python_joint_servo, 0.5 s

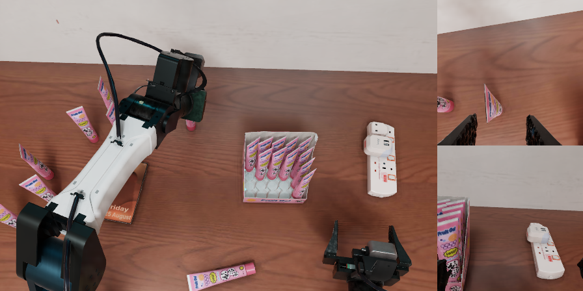R joints 4 1 1 -4 10 -7, 242 -267 196, 99 -12 -6, -11 -98 15, 96. L joints -20 117 102 -32 -3 -5, 533 82 197, 67 -17 -73, -23 -97 1, 33. Camera 75 -4 878, 44 2 -90, 4 -100 0
right.servo_j([0.073, 0.017, 0.026, -0.070, 0.181, -0.128])
right.gripper.move(0.096)
left.servo_j([-0.351, 2.034, 1.788, -0.558, -0.054, -0.091])
left.gripper.move(0.033)

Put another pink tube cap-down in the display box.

left.servo_j([-0.340, 2.088, 1.823, -0.548, -0.082, -0.113])
left.gripper.move(0.034)
